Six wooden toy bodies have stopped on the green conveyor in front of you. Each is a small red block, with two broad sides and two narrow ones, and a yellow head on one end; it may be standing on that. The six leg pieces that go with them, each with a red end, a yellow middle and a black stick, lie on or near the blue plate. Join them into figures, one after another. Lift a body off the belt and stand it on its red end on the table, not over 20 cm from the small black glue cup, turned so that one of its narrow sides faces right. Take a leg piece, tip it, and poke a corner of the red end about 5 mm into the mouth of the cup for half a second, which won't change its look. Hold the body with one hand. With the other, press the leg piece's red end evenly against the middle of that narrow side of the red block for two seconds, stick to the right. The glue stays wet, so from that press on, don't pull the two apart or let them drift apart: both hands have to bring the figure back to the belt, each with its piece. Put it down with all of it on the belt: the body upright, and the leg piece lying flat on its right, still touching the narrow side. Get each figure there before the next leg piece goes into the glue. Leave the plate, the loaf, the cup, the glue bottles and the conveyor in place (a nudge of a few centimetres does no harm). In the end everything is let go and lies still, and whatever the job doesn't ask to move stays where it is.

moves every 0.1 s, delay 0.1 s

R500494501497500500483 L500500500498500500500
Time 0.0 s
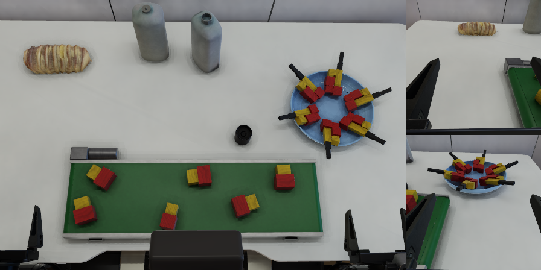C569 R583685283498500600600498502097 L414685284497499600600495502097

R500489502493500500483 L500499500497500500500
R500479508487500500466 L500499501495500500500
R500472513483500500474 L500499502492500500500
R500470520481500501487 L500500503489500500493
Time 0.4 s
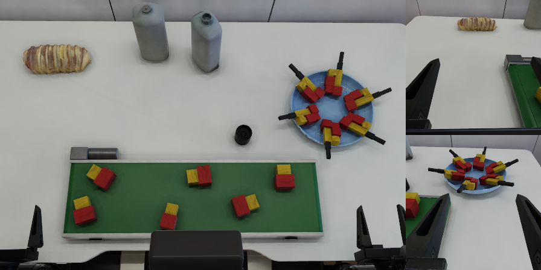C569 R583677285497514599600498503057 L414686284497505600600495503097

R500472525481500503500 L500500503488500500493
R500482519486500502500 L500500503491500500500
R499487519489502507500 L500500504490500500500
R498489520488504513500 L500501504487500500500
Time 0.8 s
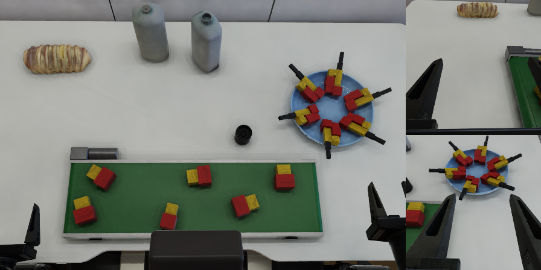C569 R584669293499533595600505499056 L414686285497519598600496503091

R494489523488502515500 L500500504485500500492
R497492522488505515500 L500501505484500500492
R498495520490507516500 L501501506484501500490
R497495520491506516500 L502501506485501499493
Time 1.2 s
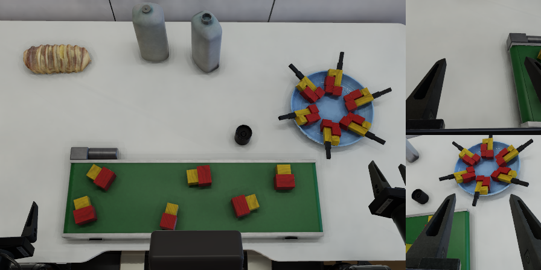C569 R582665301495545589596528491056 L414686286498537593600496504081

R496498519491506515500 L503502506485502498491
R497498518491508516500 L504502506485502497493
R497500517491508516500 L507502506485503497489
R496500517491507515500 L507502506485503496492
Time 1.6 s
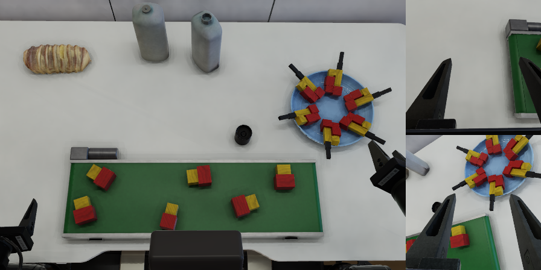C569 R580664308493553584585548477056 L416687287501554584600493503069

R496501517491508515500 L508502506485502496489
R496501517492509515500 L504502506485500496492
R496502517492509515500 L509502505486503495500
R495503516491509515500 L506502506486500495500
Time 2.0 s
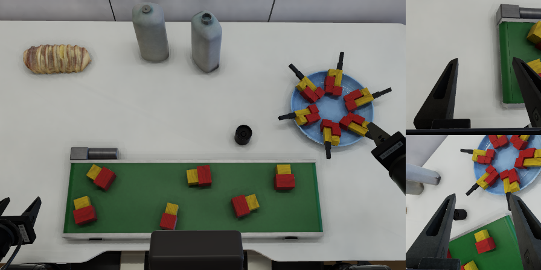C569 R579664315491560579568562461056 L419688289508568573599487502058

R495504516491509515500 L509503505486501495500
R495504516492509515500 L511503505486502495500
R496505516492510514500 L512503505486502495500
R496505516491511514500 L511502505486501495500
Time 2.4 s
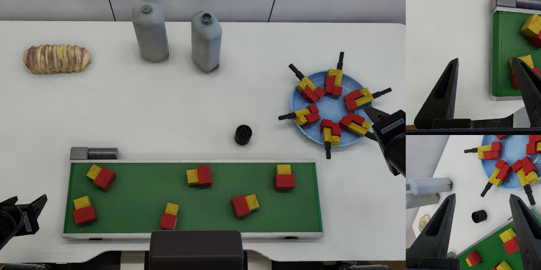C569 R578665321488566574546570445056 L422689290514579559598480505058

R496506517491511514500 L511503504485502496500
R495507517491510513500 L511503504485501496500
R495508516491510513500 L512503504486500496500
R495508516491511513500 L512503504486501496500
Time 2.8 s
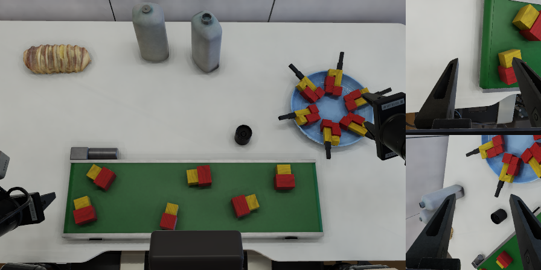C569 R576667327486572568522569431056 L426690290519588544596475509058

R495508516491512513500 L512503504485501496500
R495509516491511512500 L511503504485499497500
R495510516490511512500 L512504504485499498500
R495511517490512512500 L512504504485500498500
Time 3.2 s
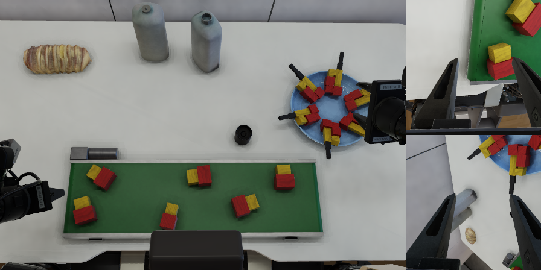C569 R574670334484577562496562422056 L430690291523594527595472515058

R495513517490512511500 L512504504485500498500
R494514517490512511500 L511504504485499498500
R494515517490513511500 L511505504485499499500
R495516517489513510500 L510505504485499500500
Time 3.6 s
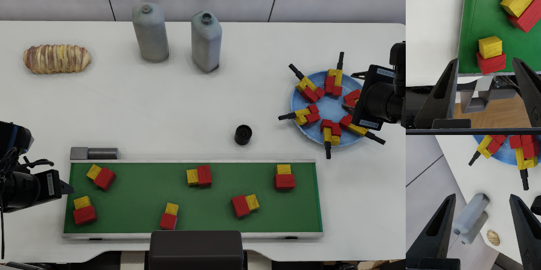C569 R573674340483582555470549418056 L434691291526596509594473522058

R495518518489512510500 L510505504485500501500
R494520519489513509500 L509506505485499501500
R495523519487513508500 L509506505485499501500
R494525520487512508500 L508507505485499502500
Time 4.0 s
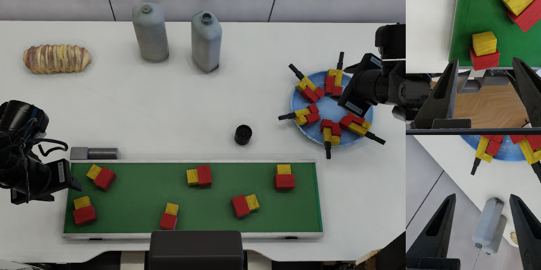C569 R571681347481587546449531420056 L438693292525596491593479529058

R495528520488510507500 L506507505487500502500
R496527516489508504500 L504506505489500502500
R497523512491506503500 L503505504492500502500
R497517510493504503500 L503504504494500501500
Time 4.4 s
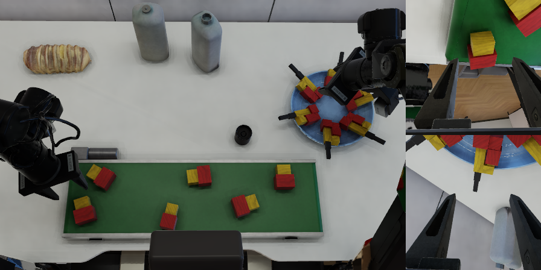C569 R569691354480591535437516424056 L439695294522595477594486532058

R498514507495503502500 L503502502496500501500
R499512506496501501500 L502501502
R500510504496501500500 L501501502498500500500
R500509504497501500500
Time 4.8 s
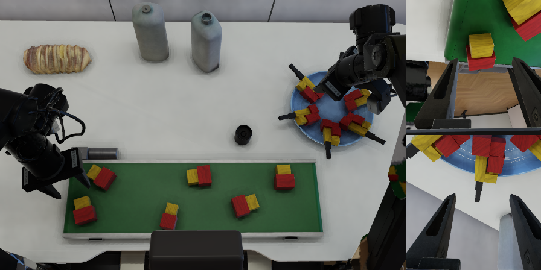C569 R569695357480593531435511425056 L439695294521594473594488533058

R499509503497500501500 L501500501498500500500
R499508503 L501500501
R500508503497501500500 L501500502
R500507502 L501500501499500500500
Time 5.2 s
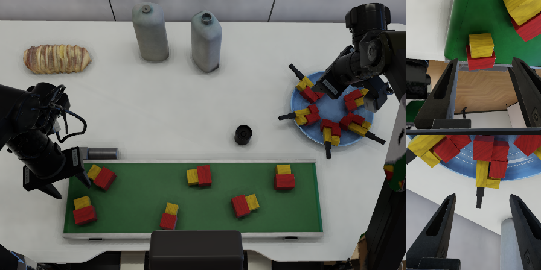C569 R569698358480594529434509425056 L440696294521593471594489533058

R500504501
R499502499
hold
hold
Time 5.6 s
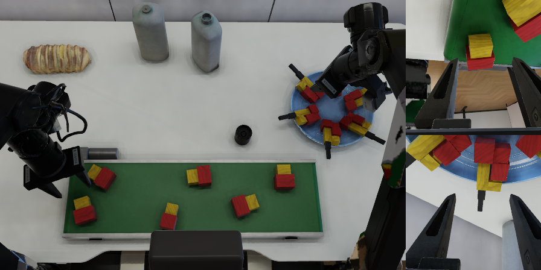C569 R569699358480594528434508425056 L440696294521593471594489533058

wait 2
R498507499497500500500 L501505497498501501500
R496513499496500500500 L503510495497501502500
R494519499494500500500 L504516492495501504500
R494521499493500500500 L505518491494501504500
R495521500493499499500 L503518491495502504500
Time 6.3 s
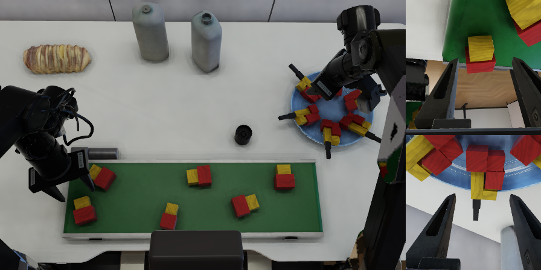C569 R567705358480596521434503425056 L441700292518592466594494533058

R496518501494499499500 L502516492496502504500
R497514502496500499500 L501513494496501503500
R498512502497500500500 L501512495497501503500
R498508501 L501509496498501502500
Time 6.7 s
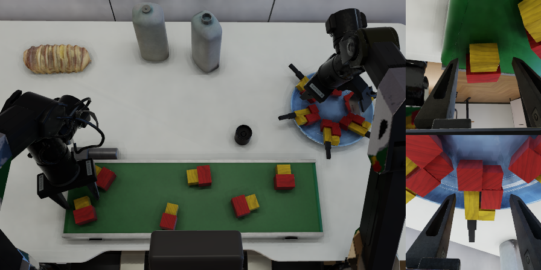C569 R566711358481597515434499425056 L442705290515591461595499532058

R499506501498500500500 L500507497
R499503501 L500504499
L500502500
R499500500500500500460 L500501500500500500460
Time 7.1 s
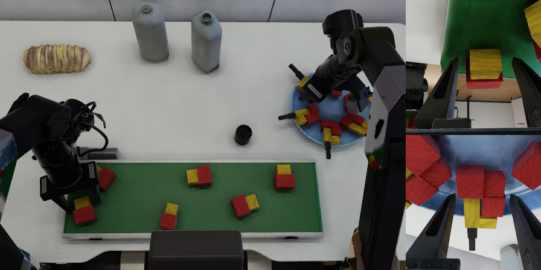C569 R565713358481597514434498425056 L442706289514591460595500531058

R499499500500500500460 L500501500500500500460
R500500500500500500460 L499501500500500501460
R500500500500500500466 L499501500500500501473
R500500500500500500466 L500501500500500500473
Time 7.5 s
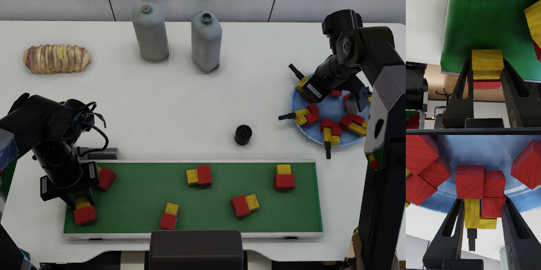C569 R565712358481597513434498425035 L442706289514591460595500532028

R500500500500500500466 L500501500500500500473
R500494500 L500495500
R500488500 L500489500
R502478498501497499490 L502478503503501501490
R504471495501494499490 L505471508507501501490
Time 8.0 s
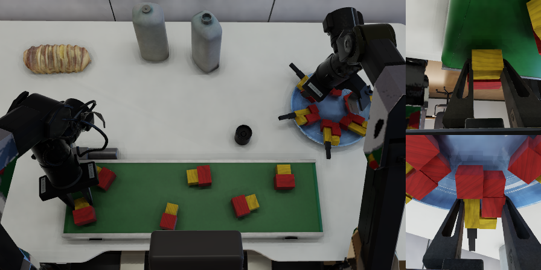C569 R565709358482598512435497424035 L442703289512590459595502532028

R507472489502488497490 L512472515513502501490
R511476485502484496490 L516476520518503502490
R513482480501483496490 L519481523520505502490
R514486480501483496490 L520483523520505501490
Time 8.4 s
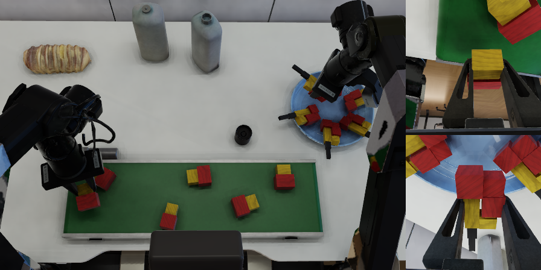C569 R568700352484598510454502411035 L447695296507597478596500529028

R515489478501483496490 L521486524520504501490
R514490478501482495490 L521488523520504502490
R515492478501482495490 L521490523520505502490
R514493479501482496490 L521491522520505502490
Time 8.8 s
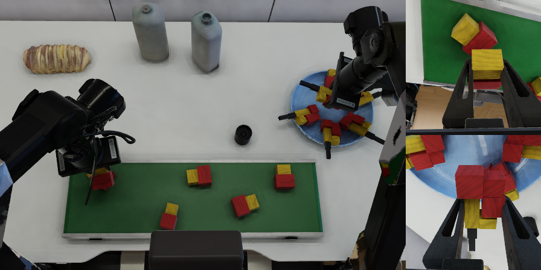C569 R573696343488599507481505402035 L454691307502600505597497523028

R515496479501483496490 L520494522520504502490
R515497479501483495490 L521495522519504501490
R514499478501483495490 L520498521519504502490
R513500479501483496490 L519500521519504502490
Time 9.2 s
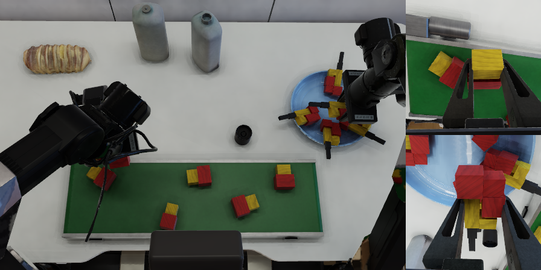C569 R578695335493600506509507401035 L462690317499594534598495517028

R514503479501483496490 L520503520518504502490
R514504479501483495490 L519505521518504503490
R514506478501482495490 L519508521518504503490
R514508478501482495490 L519511521518504503490
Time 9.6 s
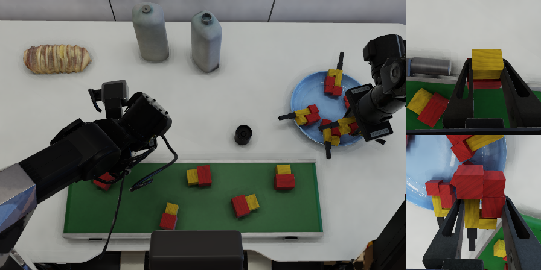C569 R582697328498600506537506407035 L469690327499581559599493511028

R514510478501483495490 L519514520518504504490
R514511478501483496490 L519516520518503504490
R514513478501483496490 L519519520517503504490
R513514479500484496490 L517520518514503504490
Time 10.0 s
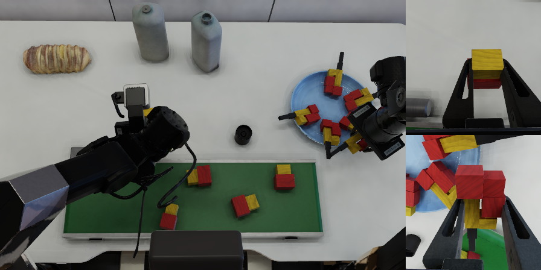C569 R587701321502600507558505419035 L476693335498564577600495506028

R508510485500491497490 L510516510508502503490
R508509488500493498490 L507514508506502502490
R508509489501490497490 L508511509507502502490
R508509488501492497490 L507510509507501501490
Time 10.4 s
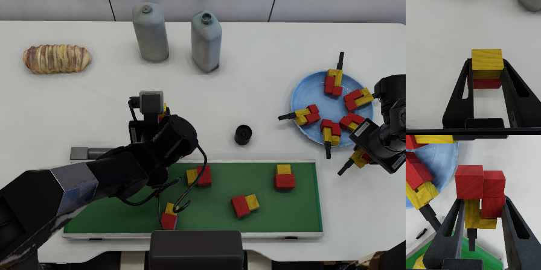C569 R590705315506600508573502431035 L480698341499551586600497503028

R506508490501494498490 L506511506505501502490
R505505494500496499490 L504508504503500502490
R504504496500497499490 L503506503502500501490
R504505496501497499490 L503504503503501501490
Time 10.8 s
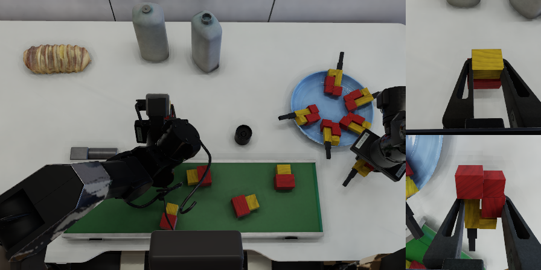C569 R592708312507599509578501437035 L482701343499546589600499502028

R504506495501497499490 L503505503503501501490
R505506495500497499490 L503506503
R505506495500497499490 L503506503502500501490
R503503496 L502503502
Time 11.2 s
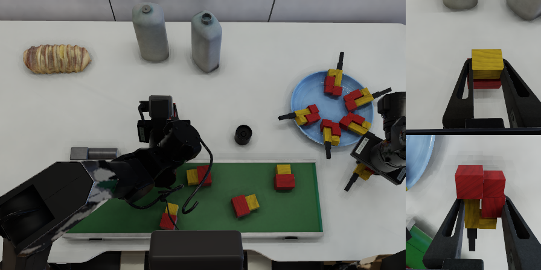C569 R593710310507599510581500442035 L483703345499543590600499501028

R502501498 L501502500
hold
hold
hold
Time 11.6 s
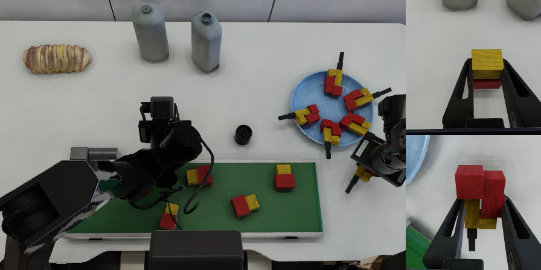C569 R593710310507599510581500442035 L483703345499543590600500501028

hold
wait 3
R500505500 L500504499501500499490
R500510501 L500509499
R500513500 L499514498
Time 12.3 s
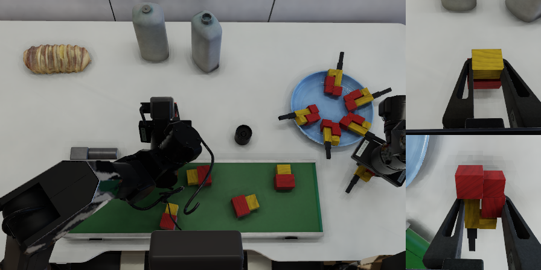C569 R593712310508599511581500441035 L484704344500541591600498501028

R500513499 L499516499500500500490
R500511499 L500513500
R500508499 L499511500
R500504499500500500518 L499506500499500501520
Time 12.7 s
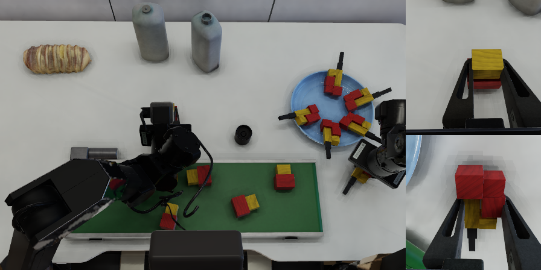C569 R593715310508599511581500441035 L484708344500541591600498501028

R500502499500500500518 L500503499499500500520
R500501500500500500515 L500501500499500500516
hold
hold
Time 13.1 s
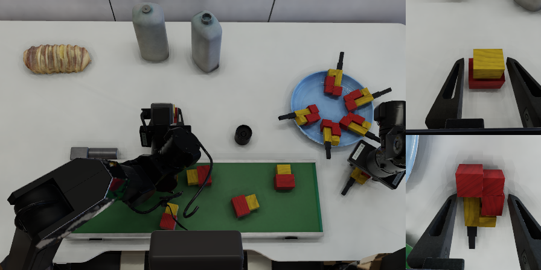C569 R593716310508599511581500442052 L483709344499541591600499501046

hold
hold
hold
hold
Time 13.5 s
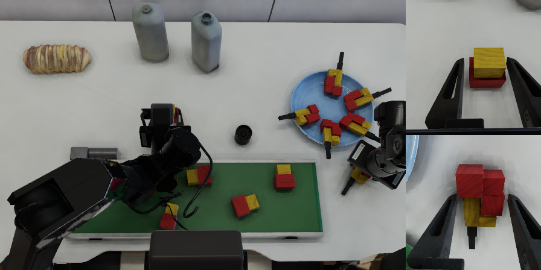C569 R593716310508599511581500442052 L483709344499542591600499501046

R500498499 L500498495
R500496499 L500495490
R499491499 L500491480501503500500
R499487499 L500485473501504500500
R499482500 L499487480500510500500
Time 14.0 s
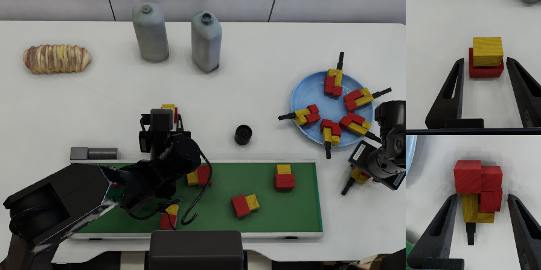C569 R593714309508599510581500441052 L483708338501543590600500499046

R498479500 L498489491500516500500
R496480498504500497500 L492494501500517500500
R495483496506500495500 L490497505500517500500
R492490494508499494500 L490498506500517500506
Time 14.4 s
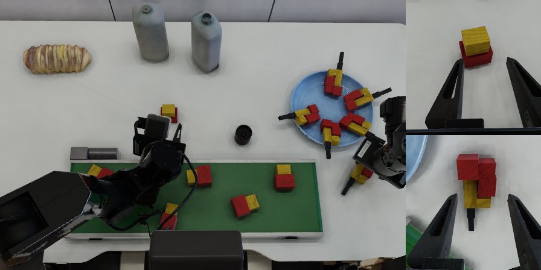C569 R593707309511598515580499440052 L484706336525544586596501471046

R493497493509499494500 L489499507499516501506
R492501492510498494500 L489499507499516501500
R492501492509498494500 L490498508500516501500
R492501492509498493500 L490498508500516501500
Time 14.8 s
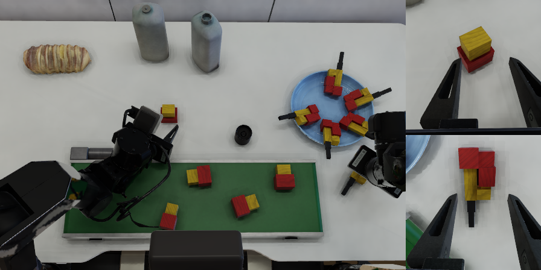C569 R591706306520594526580499440052 L482707337547547575584502446051

R492500493510498493500 L490499508499516501500
R491501492510498494500 L490500508499516501500
R492501492509498494500 L490500508499516501500
R492501492509498494500 L490500509499517501500
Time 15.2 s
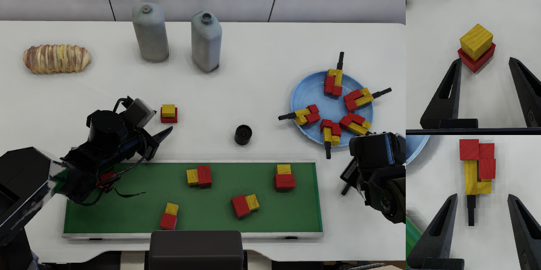C569 R589706303530587539580499440052 L480707338565549559567502425051

R491501493509498494500 L490501510499516502500
R491501493509498493500 L491501510499516502500
R491502493509497493500 L492503509499517501500
R492502493508497494500 L492503510499516501500
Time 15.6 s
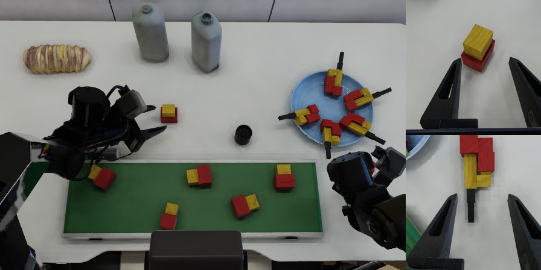C569 R587706301538578550580500440052 L478707339577550539543502410051

R492501493508497494500 L491505509498516502500
R493501495506497496500 L492504509498517502500
R494502496503497498500 L493504509497516502500
R497501498 L494505509497515502500
